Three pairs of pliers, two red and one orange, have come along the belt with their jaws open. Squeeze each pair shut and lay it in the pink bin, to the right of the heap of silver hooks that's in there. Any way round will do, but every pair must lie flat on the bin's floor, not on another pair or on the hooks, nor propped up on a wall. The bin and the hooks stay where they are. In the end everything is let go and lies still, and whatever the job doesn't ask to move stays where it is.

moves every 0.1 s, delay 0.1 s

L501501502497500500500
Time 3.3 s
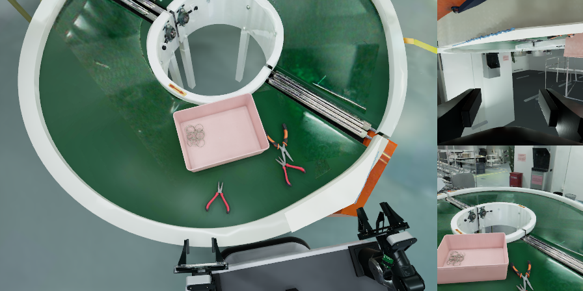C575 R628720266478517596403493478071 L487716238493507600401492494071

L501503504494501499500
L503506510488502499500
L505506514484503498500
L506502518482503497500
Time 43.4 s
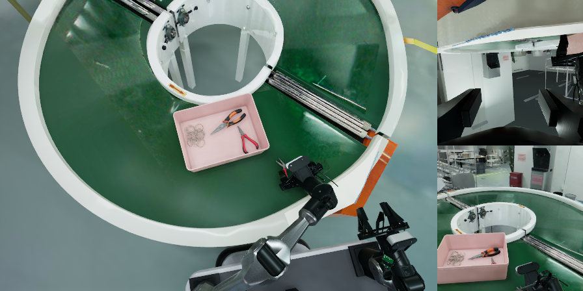C575 R628720266478517596403493478071 L569746300479581554412509453070

hold
hold
L500499500500500500460
L500499500500500500460
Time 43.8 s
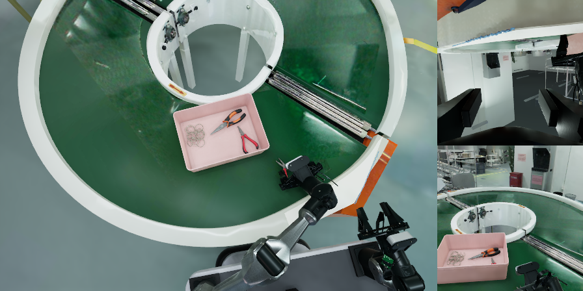C575 R628720266478517596403493478071 L569746300479582554413509452063

L501499500500500500460
L502500499500501500463
L502501499500501500469
L501501499500501500469
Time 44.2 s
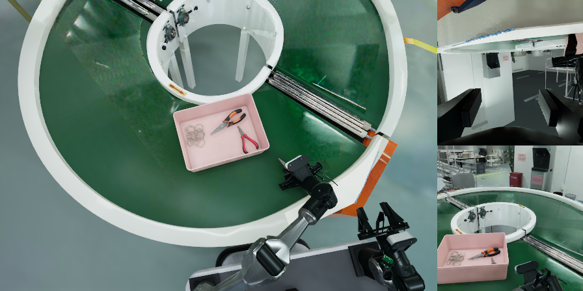C575 R628720266478517596403493478071 L568746300479582553413509452032

L501501499500501500469
L501491500503500499490
L501481500505500497490
L494464504505504497490
L490448509505507496490
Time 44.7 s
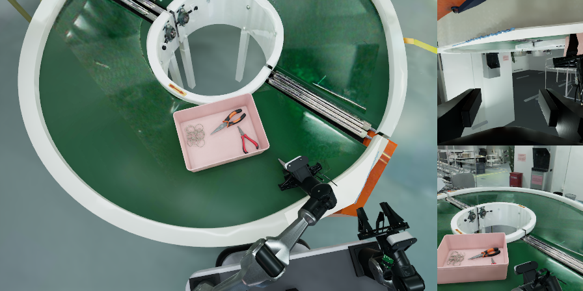C575 R628720266478517596403493478071 L568745299480582554413510452032

L489447512504509497490
L486456513503509498490
L491473509502506498490
L498485506502503498490
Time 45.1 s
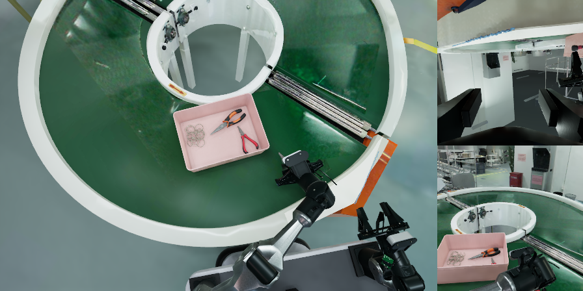C575 R628720266478517596403493478071 L564731302486581557409512460032

L502492504502502498490
L503494503
L504494503502501498490
L504494503502501498490
L504494503
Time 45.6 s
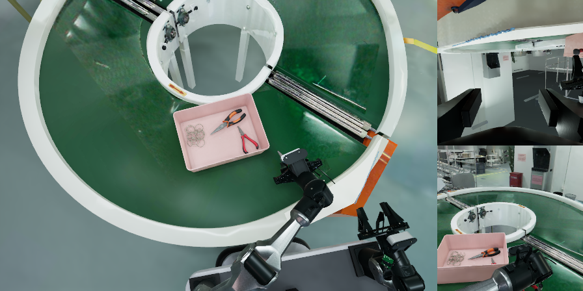C575 R628720266478517596403493478071 L563730302487581557409513461031

L503495502
L502495502
L502496501
L501497501
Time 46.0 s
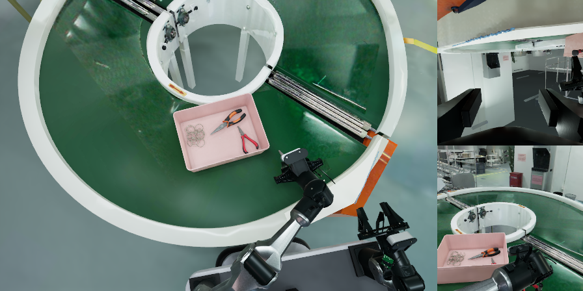C575 R628720266478517596403493478071 L564729303488581558409514462031

hold
hold
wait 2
L498496501499503499490
L497492503499506499490
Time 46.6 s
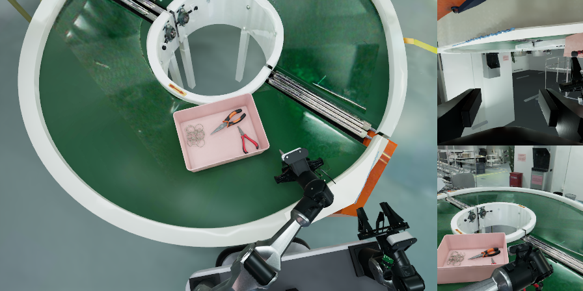C575 R628720266478517596403493478071 L564728303489581558408515462031

L493484507498512498490
L488479511498516497490
L483476515498520497490
L480475517499521497490
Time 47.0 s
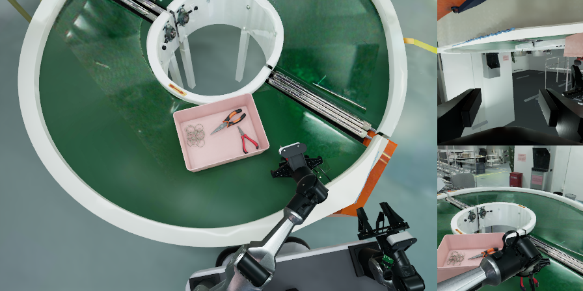C575 R628720266478517596403493478071 L562722306499582557405517475031

L478478519500522498490
L478479520501522497490
L477482523502521496490
L476483525503520494490
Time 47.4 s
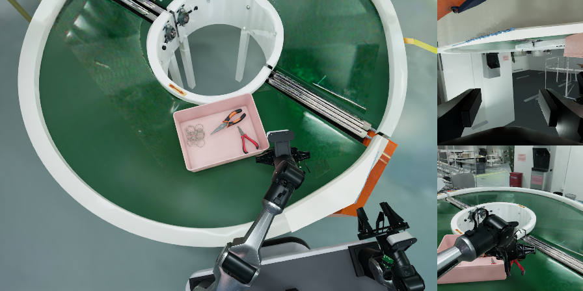C575 R628720266478517596403493478071 L552715311513583554401517497031

L485488519503514494490
L485493519503512493490
L483498521503512492490
L485499521503512492490
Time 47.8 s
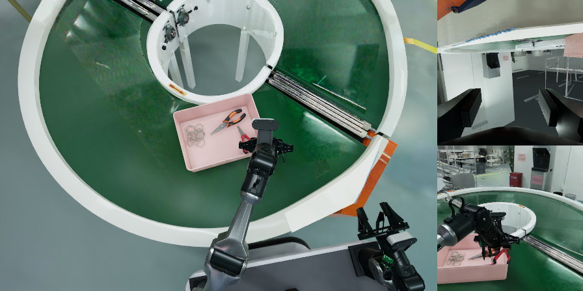C575 R628720266478517596403493478071 L541711318523582553403519513031

L479503523504511491490
L477505523504510491490
L478506523505510491490
L478511521505511491490
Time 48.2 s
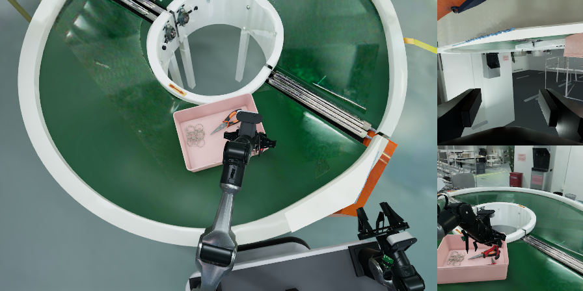C575 R628720266478517596403493478071 L531713324532580551406521526031

L478513519505512492490
L483512516505511492490
L485517511504513493490
L486522506503516494490
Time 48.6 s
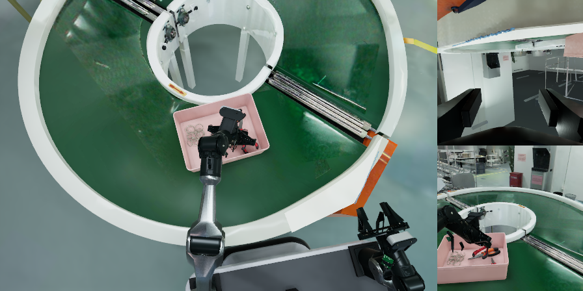C575 R628720266478517596403493478071 L519719329539578549410520539031

L492519502502515494490
L495524498501516494490
L498525496501516493490
L502521495501514493490
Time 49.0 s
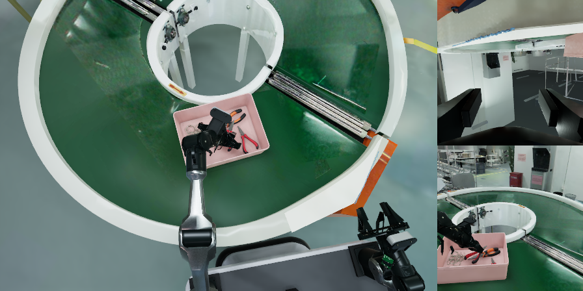C575 R628720266478517596403493478071 L511728329544578543418517554031

L507521496498509492490
L511519497496505491490
L514516497496503490490
L515512498496502490490
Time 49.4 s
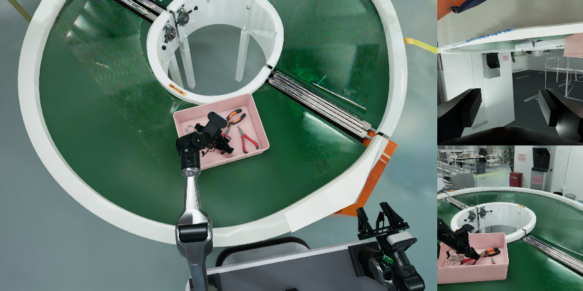C575 R628720266478517596403493478071 L507737328547580538424515563031

L515508498497501490490
L515505498497500489490
L514503498497500489490
L515504499497499489490
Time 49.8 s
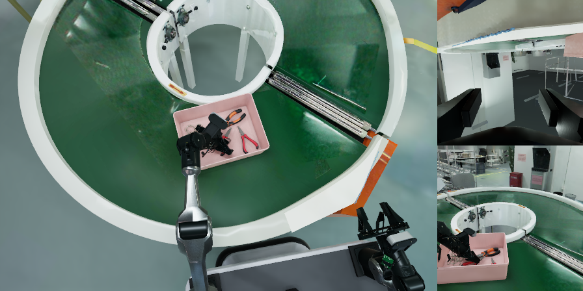C575 R628720266478517596403493478071 L508741328548581535425516564030

L515505499496499490490
L515505499496499490490
L514501499497499490490
L514497499498499490490
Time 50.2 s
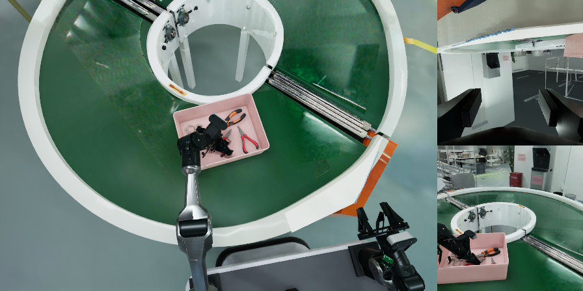C575 R628720266478517596403493478071 L508744328548581533425518564030

L514494499498499490490
L514494499498499490490
L514494499498499490490
L514494499498499490490
L513494499498499491490
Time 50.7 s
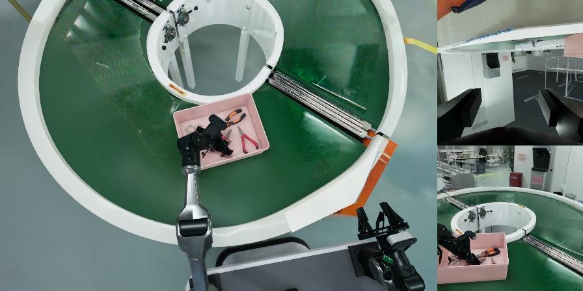C575 R628720266478517596403493478071 L508745328549581533425519564030

L512495499499499492490
L509495499499499494490
L506497500500499496490
L503499499
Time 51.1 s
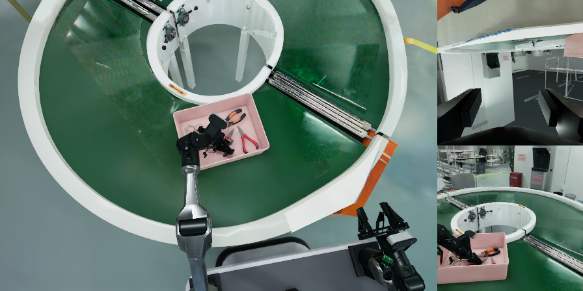C575 R628720266478517596403493478071 L510743328554578533426524563030

hold
hold
hold
hold
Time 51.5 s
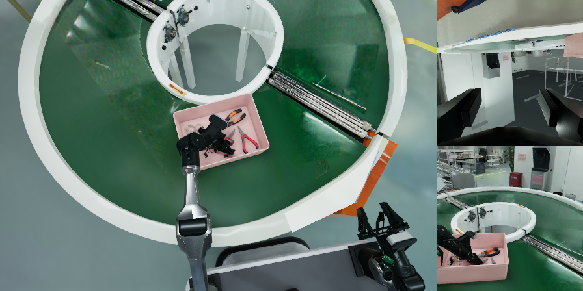C575 R628720266478517596403493478071 L511744327555577532426526563030

hold
hold
hold
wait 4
L500500500500500500514
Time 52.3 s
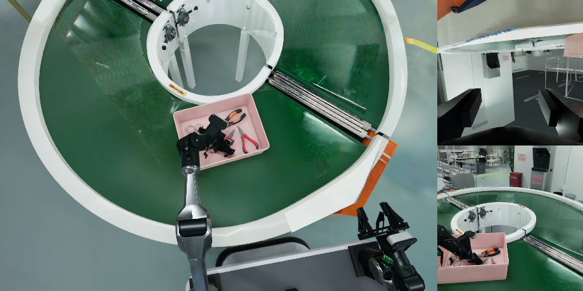C575 R628720266478517596403493478071 L511743328554577533426525562030

L500500500500500500513
L500500500500500500510
hold
L500502500
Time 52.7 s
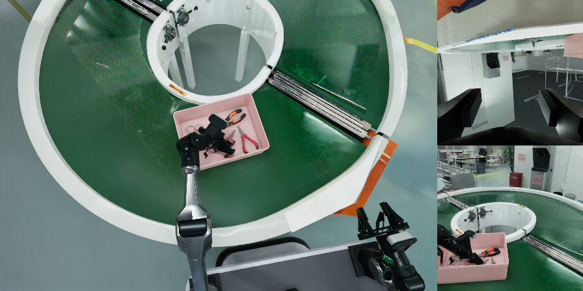C575 R628720266478517596403493478071 L511743328554577533426525562042

L499502500
L500493500501501500500
L500484500503501500500
L498467495504500501514
L496452490505499502514
L490447476503496505522
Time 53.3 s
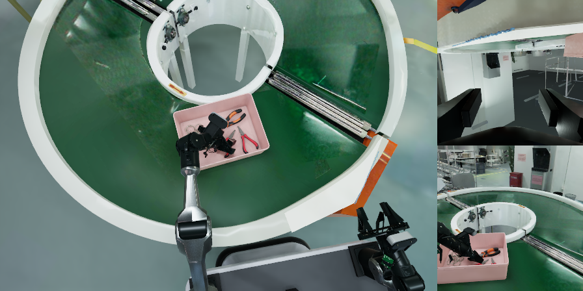C575 R628720266478517596403493478071 L511736328554576536426522563052

L485451464499494509516
L483466459497494511508
L484478459495494512500
L486487460495495512500
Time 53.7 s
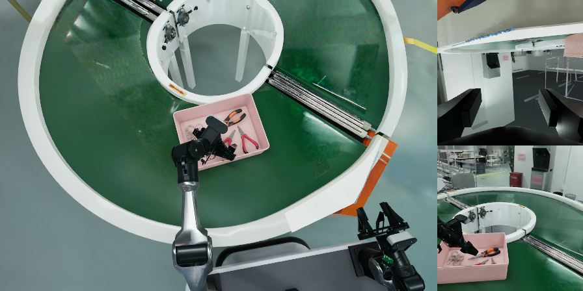C575 R628720266478517596403493478071 L507718317546579541421515560070

L491498474495497509500
L492502473496498510500
L490505468495497512500
L489505461495497514500
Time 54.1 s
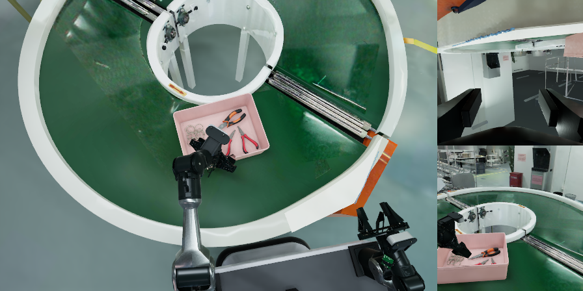C575 R628720266478517596403493478071 L505712306537584540418509557070

L490505475496497511500
L489507475497497511500
L488510470496496512500
L486511464496496514500
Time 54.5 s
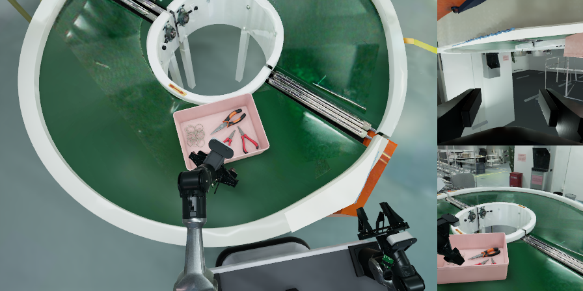C575 R628720266478517596403493478071 L504710294528588539416502554070

L488510478498497511500
L487511482499497511500
L487513484500497511500
L487513485501497511500
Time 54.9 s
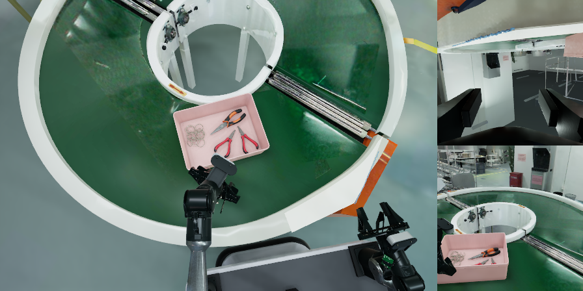C575 R628720266478517596403493478071 L503708283519590539415495552070

L487512489501497510500
L488513493500497509500
L489513499500498508500
L489514501500498508500
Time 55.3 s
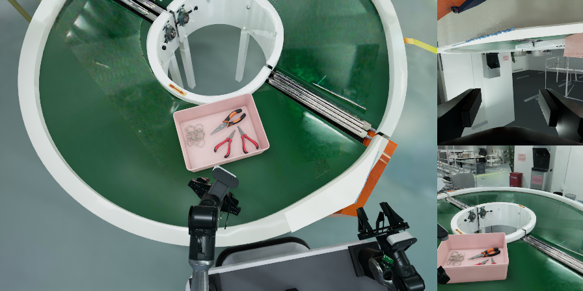C575 R628720266478517596403493478071 L502708275513590541414490550070

L489514502500499508500
L489514502500499508500
L489513503500499508500
L489513503501498508500
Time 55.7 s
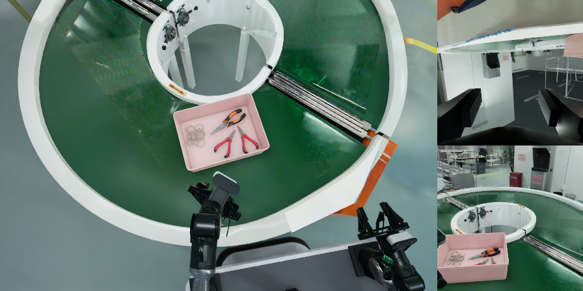C575 R628720266478517596403493478071 L501708272511590543414487549070

L489513505500498508500
L489514508500499507500
L490514511499499507500
L490514512499500507500
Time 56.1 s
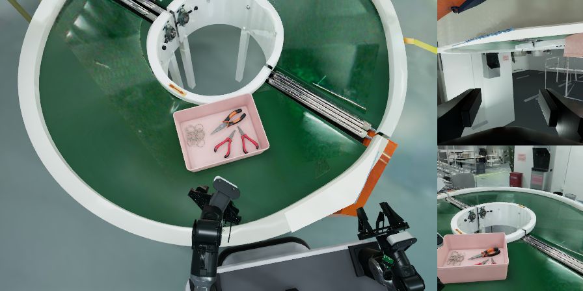C575 R628720266478517596403493478071 L501708270509589544414485548070

L490513512499500506500
L490513512498500506500
L492512510498500505500
L494509507498500504500
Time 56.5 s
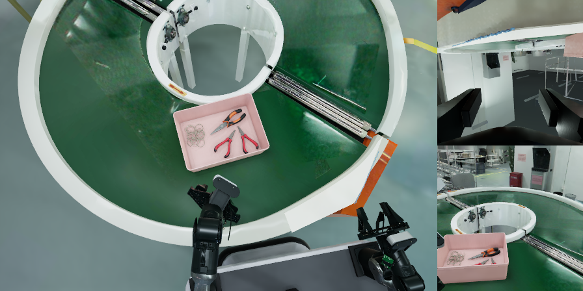C575 R628720266478517596403493478071 L500709271506590544414482548070

L497503504
L499500502
hold
hold
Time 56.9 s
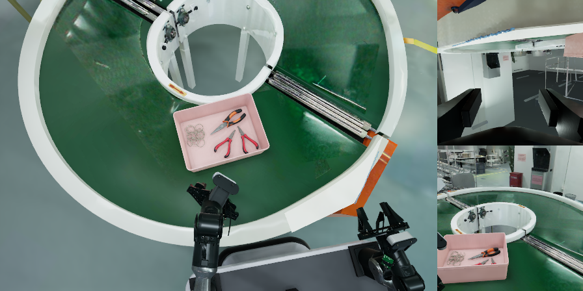C575 R628720266478517596403493478071 L498711273504590543415481549070

hold
hold
hold
hold
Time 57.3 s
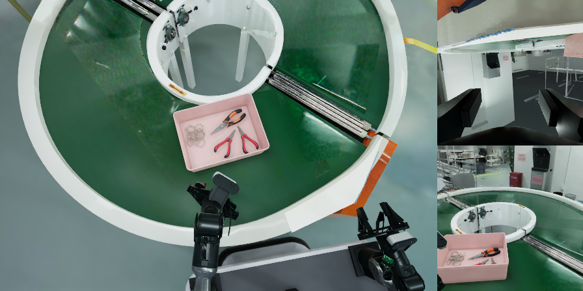C575 R628720266478517596403493478071 L498711273504590543415480548070

hold
hold
hold
hold
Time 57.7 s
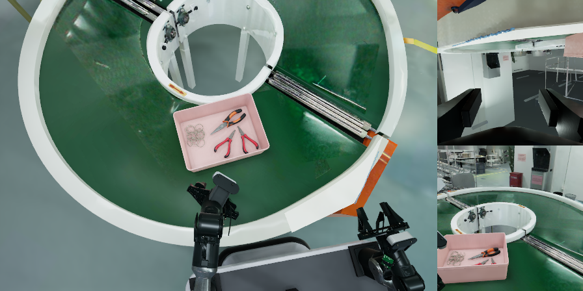C575 R628720266478517596403493478071 L498711273504590543415480548070

hold
hold
hold
hold
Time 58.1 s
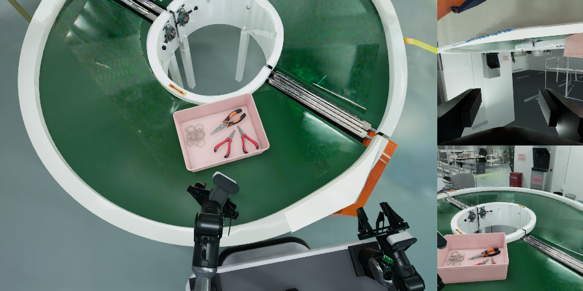C575 R628720266478517596403493478071 L498711273504590543415480548070

hold
hold
hold
